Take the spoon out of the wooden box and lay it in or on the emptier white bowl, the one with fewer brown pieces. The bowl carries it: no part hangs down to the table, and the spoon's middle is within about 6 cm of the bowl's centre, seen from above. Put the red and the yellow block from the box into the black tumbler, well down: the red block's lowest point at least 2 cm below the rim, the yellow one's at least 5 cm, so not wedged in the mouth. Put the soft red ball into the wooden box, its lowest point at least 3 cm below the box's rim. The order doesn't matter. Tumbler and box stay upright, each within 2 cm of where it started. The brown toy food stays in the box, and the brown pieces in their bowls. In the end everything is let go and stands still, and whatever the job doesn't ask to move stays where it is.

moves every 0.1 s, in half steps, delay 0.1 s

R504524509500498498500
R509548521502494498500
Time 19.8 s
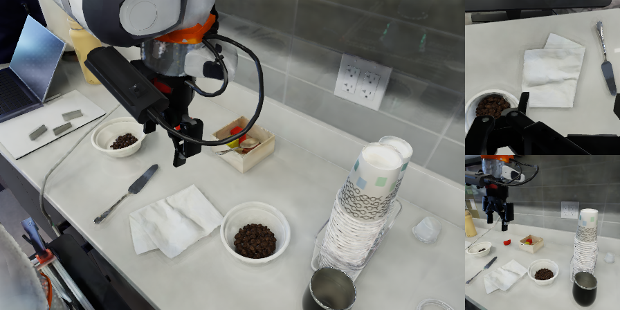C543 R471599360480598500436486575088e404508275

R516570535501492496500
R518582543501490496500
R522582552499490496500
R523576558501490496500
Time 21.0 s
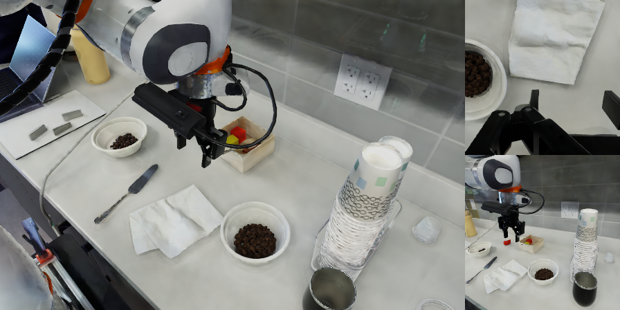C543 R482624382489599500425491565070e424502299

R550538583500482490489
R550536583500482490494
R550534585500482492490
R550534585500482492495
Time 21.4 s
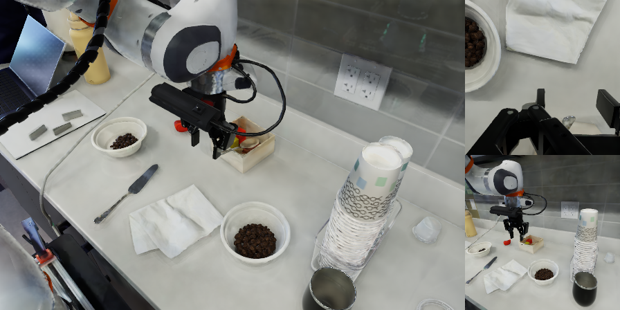C543 R488629394493600500419495559058e433503310

R539524563501486494500
R536524560501488494495
R535520554501488494495
R532516552501488494500
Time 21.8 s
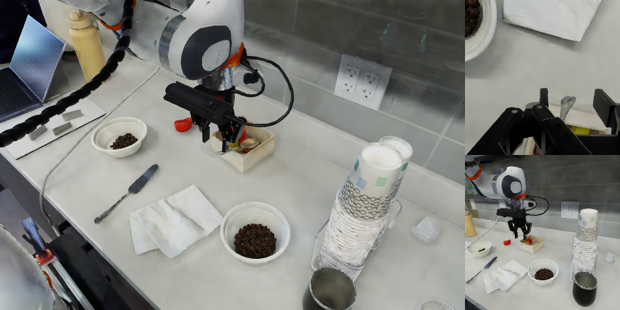C543 R493633403496600500417496555049e439505318

R525512539501490494500
R522510536501492494495
R522510532501492494495
R519508531501492496500
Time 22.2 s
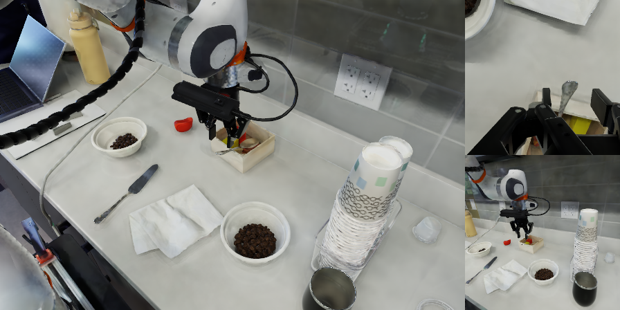C543 R496635408497600500415498552044e442507323

R519508529501494496500
R518508527501494496500
R518506525501494496500
R515506523499494496500
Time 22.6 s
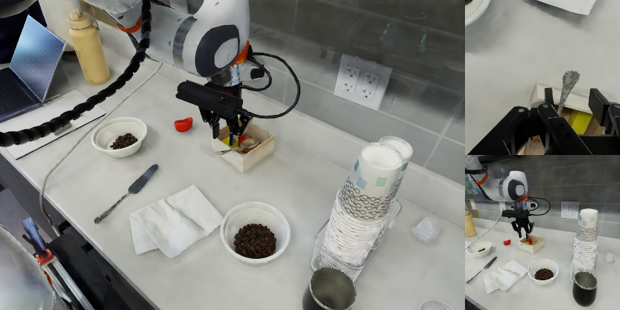C543 R497636410498600500414498551044e444508325

R515504521499494496500
R512504516499494496500
R508502510499496496500
R506500507
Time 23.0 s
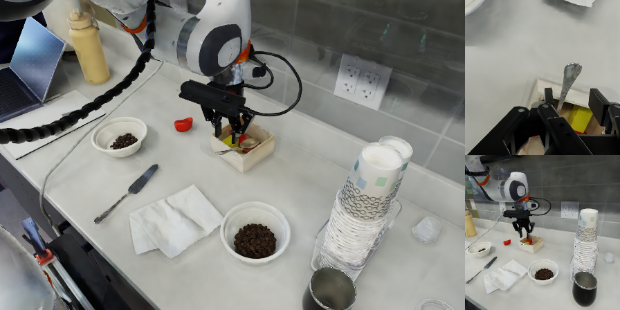C543 R498637413499600500413499550044e445509327

R505498505
R505496505
R505496505
R505498503
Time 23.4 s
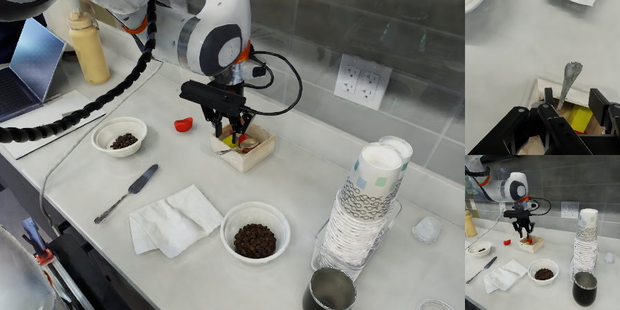C543 R499637413499600499413500549044e446509327

hold
hold
hold
hold
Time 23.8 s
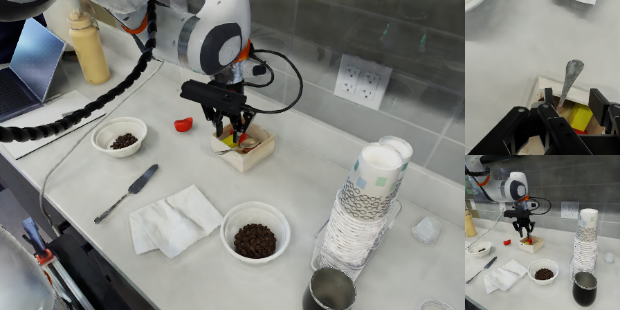C543 R499637413500600499413500549044e446509327

R497520507502512500500
R496540509502524500500
R494554510500524500500
R495564503500518500500
R496558499500510500500
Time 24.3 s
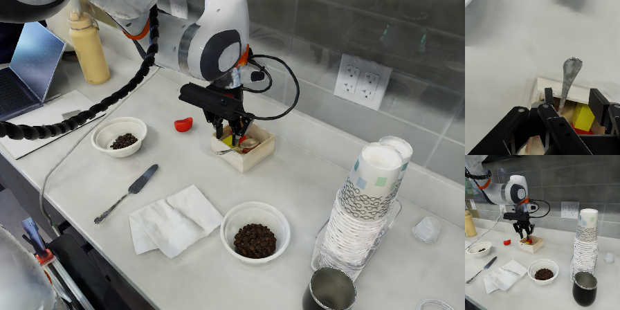C543 R498643415500600500418500557044e448511330

R499550496500506500500
R500540492
R500536490
R500524490
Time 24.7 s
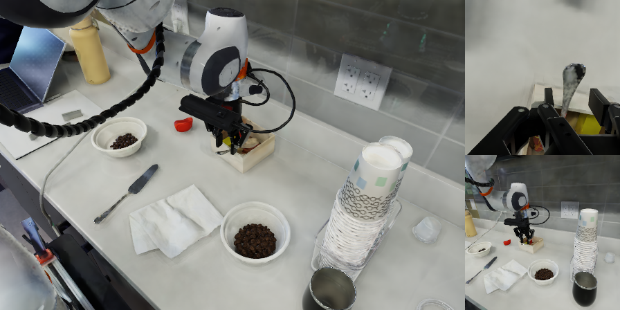C543 R498650416500600500419500558044e450513334

R499514488
R501504487
R501500487
R501498487500502498460
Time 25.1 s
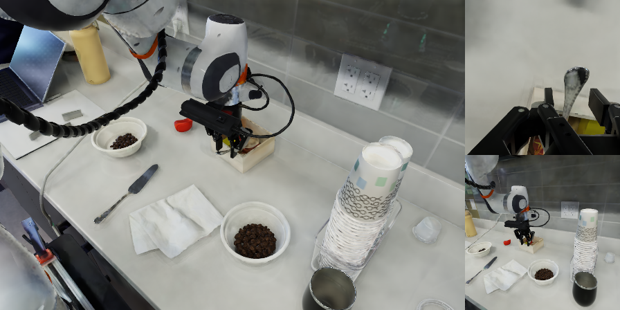C543 R498652416499600500419500558044e451514335

R501498487500502498460
R499498488500502498460
R498498490500502500469
R498496492500500500480
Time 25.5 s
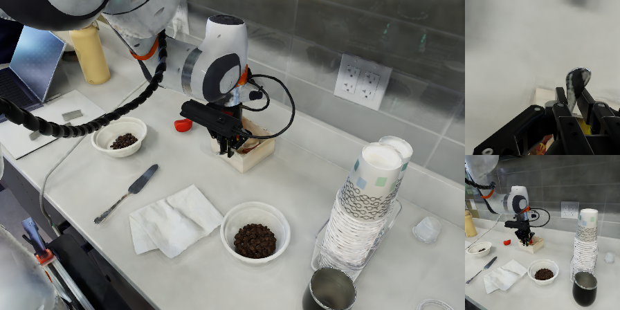C543 R498652415500600500419500559018e451514335

R496494493500500500484
R497494495500500500484
R497496497500500500484
R498496498
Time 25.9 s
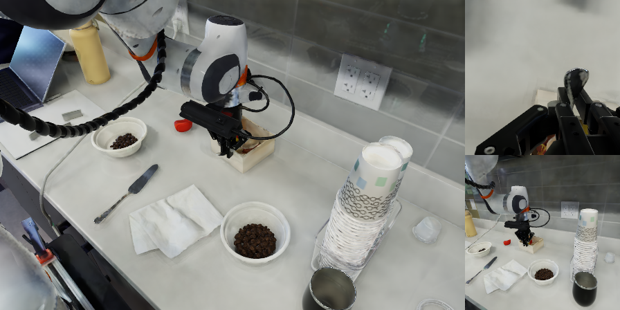C543 R498652414500600500419500559016e450514334

hold
hold
hold
R500488502
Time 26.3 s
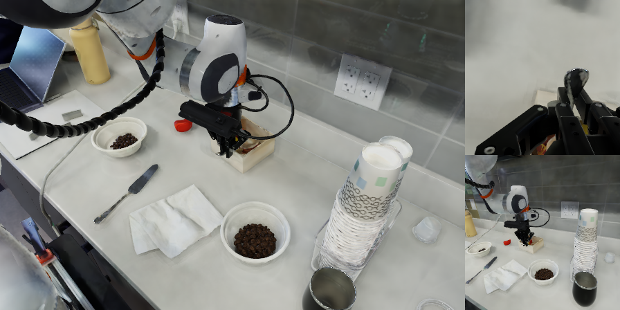C543 R498651414500600500419500559015e450513334

R500474500
R495456495
R491442486
R486430483
R483424481
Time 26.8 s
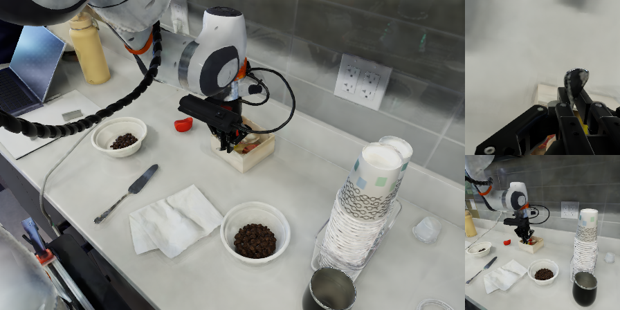C543 R498645414502600501419501559015e448511331

R484422485
R485422489
R486446493
R487470495
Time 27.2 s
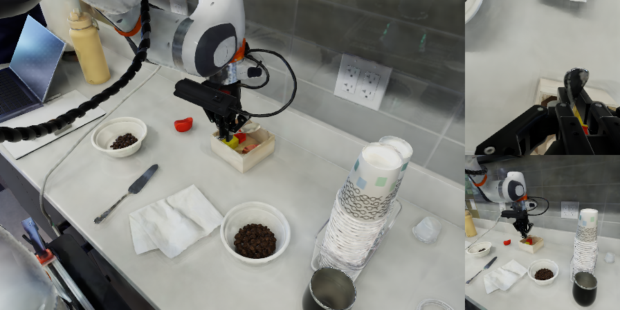C543 R498634412503600501419502559015e444508325

R487490497499500506490
R489502498497500507490
R490504500497500507490
R490502502499500506490
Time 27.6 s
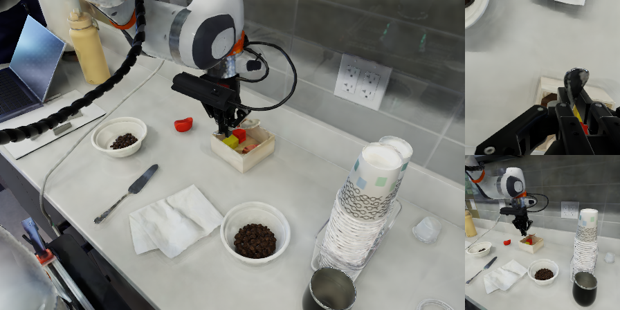C543 R497632411502600500419502559015e442507323

R493502504
R495500505
R497500505
R499500504
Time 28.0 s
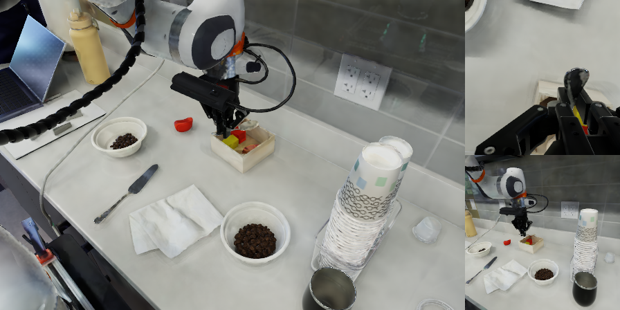C543 R496633411500600500420500560015e442507323

R503500503
R505500503
R505500503
R505500503
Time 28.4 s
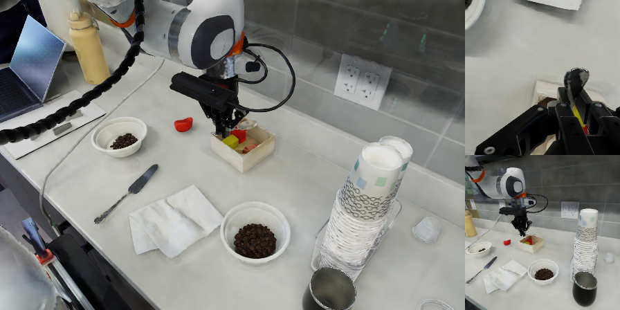C543 R496633412500600500419500559015e442507323

R505500503
R504502501
R502502502
hold
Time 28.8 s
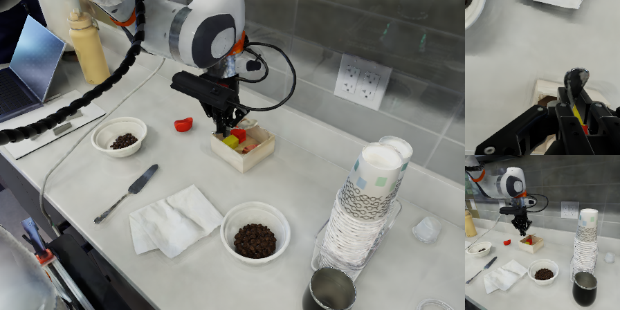C543 R496632412500600500419500559015e442507324

hold
hold
hold
hold
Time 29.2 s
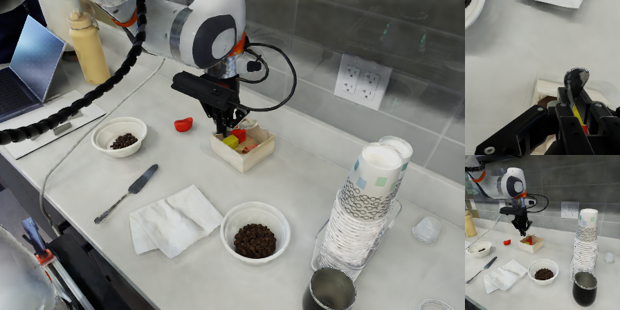C543 R496633412500600500419500559015e442507324

hold
R475504499502492500490
R449506501504482499490
R425510503506476499490
R410510500508472498490
R405508497511470495490
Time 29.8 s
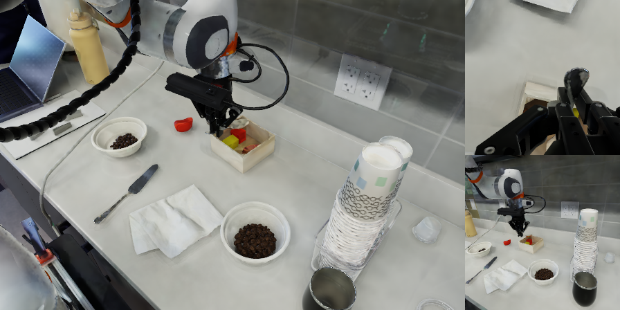C543 R489634414498600501414498551015e441507324

R404504493511470495490
R406502491513470493490
R407500488513470493490
R407500488513470495490
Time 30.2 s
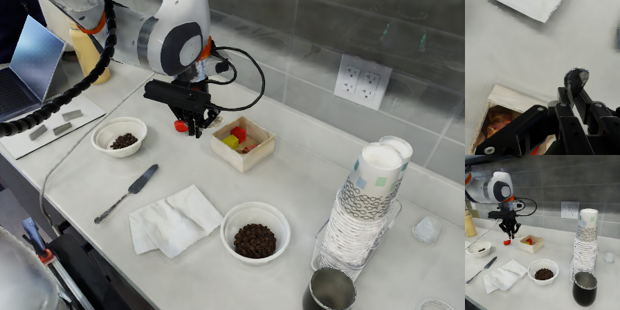C543 R477636415499600503408497538015e438506322

R407500488513470495490
R410500490513470495490
R411502489513470495490
R412502491513470495490
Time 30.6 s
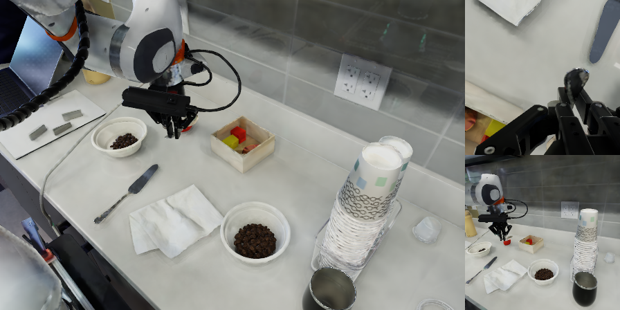C543 R462638416498600508402496522015e433505320

R412502491513470495490
R412502491513470495490
R412502491513470495490
R412500491513470495490
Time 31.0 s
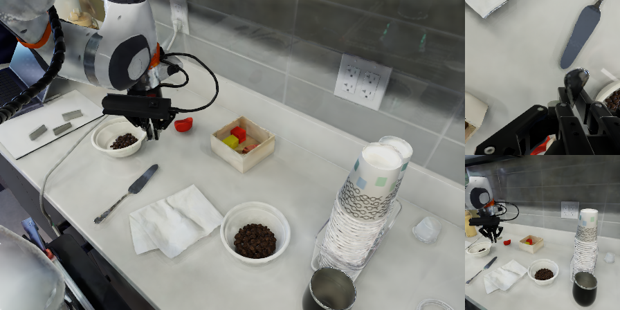C543 R450639417497599511400496508015e430504319

R414500491515470495490
R414500493515470495490
R416502490515470495490
R418508492513468495490
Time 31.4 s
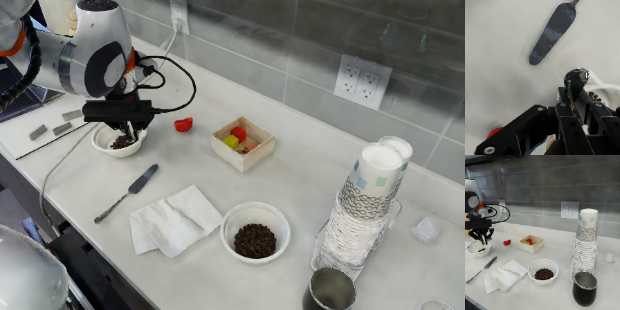C543 R435641418495599515400497491015e427504318

R421514493513468495490
R441534495511476495490
R460554497509486496490
R481564498507494496490
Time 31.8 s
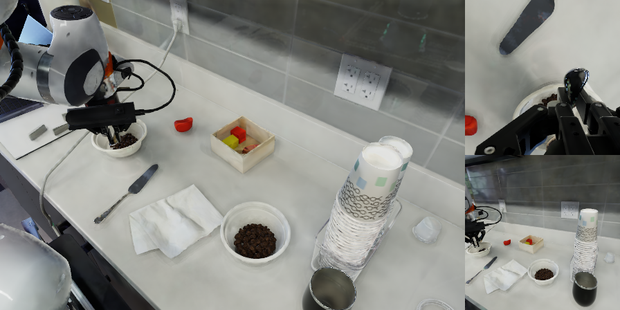C543 R425644418494598518402498478015e426504320

R493566497505496497490
R500558498
R501550496
R503532497503502497519
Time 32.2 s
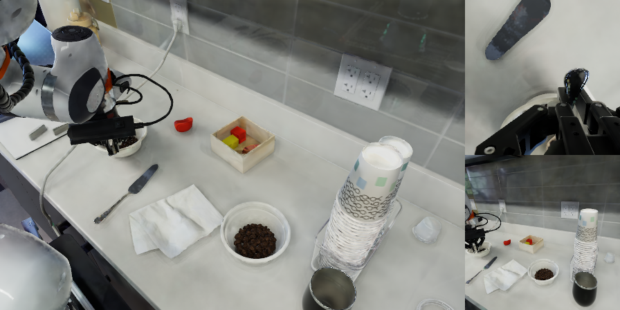C543 R423652418494598518403498476015e428506326

R503518497505502497519
R504506499505502497519
R504500499505502497510
R504498499505502495500
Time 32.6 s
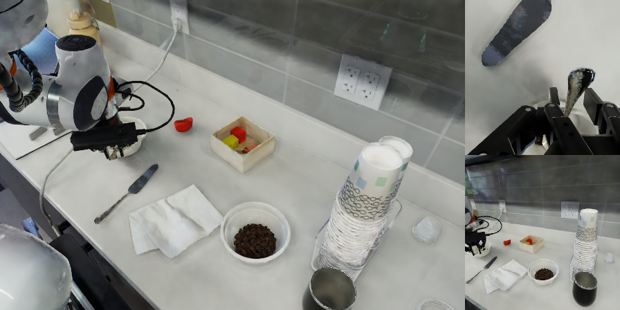C543 R423655417493598518403498476034e430508330

R504498499505502495500
R501498496
R499500494
R499500494
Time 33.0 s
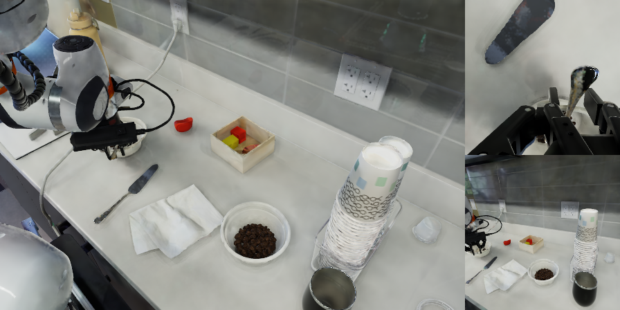C543 R424655418495598520403500477034e430508330

R501498496
R502496498
R503476493
R502458491
